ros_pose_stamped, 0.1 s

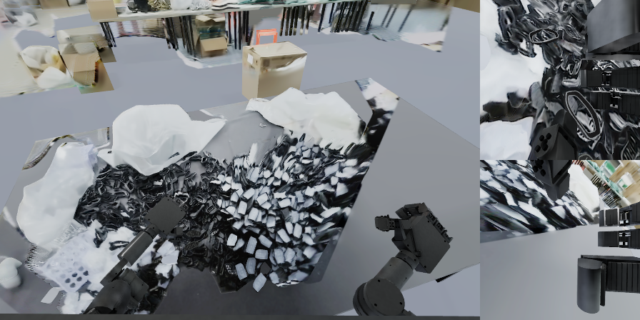R 418 -456 221, 71 15 -69, -15 99 6, 57, tips -59 -58 142, -74 -124 140, -50 -142 138, -6 -90 64. L 512 248 46, 7 18 -98, 100 -3 6, 25, tips -56 88 123, -61 127 121, -29 128 117, -11 105 32. Base. Camera 56 -1 831, 71 0 -70, 0 -100 0
right_pose: {position: {x: 0.4183, y: -0.4562, z: 0.2207}, orientation: {x: -0.056, y: 0.917, z: 0.058, w: 0.391}}
right_gripper: {position: 0.0572}
right_thumb: {thumb_x: -0.0594, thumb_y: -0.0582, thumb_z: 0.1418}
right_index: {index_x: -0.0738, index_y: -0.1240, index_z: 0.1403}
right_middle: {middle_x: -0.0495, middle_y: -0.1418, middle_z: 0.1383}
right_ring: {ring_x: -0.0056, ring_y: -0.0899, ring_z: 0.0635}
left_pose: {position: {x: 0.5119, y: 0.2483, z: 0.0461}, orientation: {x: -0.714, y: -0.694, z: -0.087, w: 0.041}}
left_gripper: {position: 0.0254}
left_thumb: {thumb_x: -0.0564, thumb_y: 0.0881, thumb_z: 0.1231}
left_index: {index_x: -0.0611, index_y: 0.1270, index_z: 0.1208}
left_middle: {middle_x: -0.0293, middle_y: 0.1280, middle_z: 0.1167}
left_ring: {ring_x: -0.0110, ring_y: 0.1047, ring_z: 0.0324}
base: {forward: 0.0000, left: 0.0000, turn_left: 0.000}

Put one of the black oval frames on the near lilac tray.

right_pose: {position: {x: 0.4181, y: -0.4560, z: 0.2206}, orientation: {x: -0.056, y: 0.917, z: 0.058, w: 0.391}}
right_gripper: {position: 0.0604}
right_thumb: {thumb_x: -0.0593, thumb_y: -0.0586, thumb_z: 0.1416}
right_index: {index_x: -0.0734, index_y: -0.1232, index_z: 0.1400}
right_middle: {middle_x: -0.0491, middle_y: -0.1410, middle_z: 0.1380}
right_ring: {ring_x: -0.0056, ring_y: -0.0899, ring_z: 0.0637}
left_pose: {position: {x: 0.5114, y: 0.2486, z: 0.0578}, orientation: {x: -0.713, y: -0.694, z: -0.087, w: 0.042}}
left_gripper: {position: 0.0229}
left_thumb: {thumb_x: -0.0568, thumb_y: 0.0879, thumb_z: 0.1233}
left_index: {index_x: -0.0612, index_y: 0.1273, index_z: 0.1210}
left_middle: {middle_x: -0.0292, middle_y: 0.1279, middle_z: 0.1167}
left_ring: {ring_x: -0.0111, ring_y: 0.1047, ring_z: 0.0323}
